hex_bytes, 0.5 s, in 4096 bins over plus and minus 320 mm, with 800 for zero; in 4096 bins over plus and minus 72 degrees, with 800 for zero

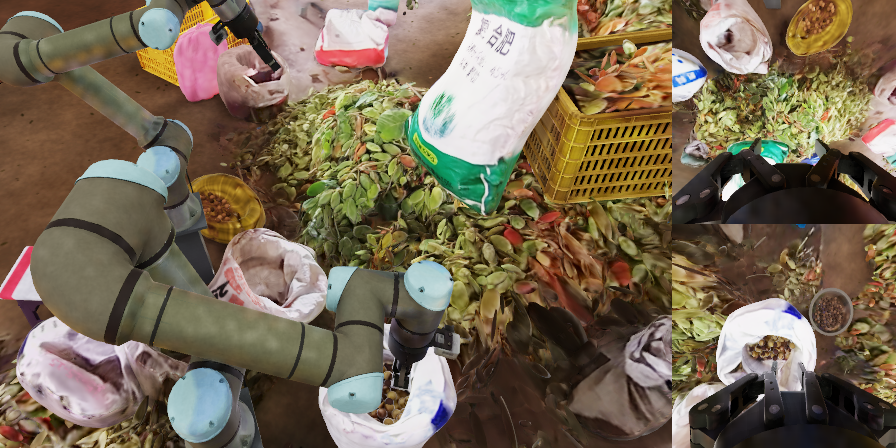R 136 875 336, -4 99 -10, -22 -10 -97, 35. L -168 619 1113, 46 87 18, -36 -1 93, 88. Camera 1368, 1 76 65, 100 -1 0

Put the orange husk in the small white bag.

83682A7728008008009C37C47EE8487FE81E7E6000
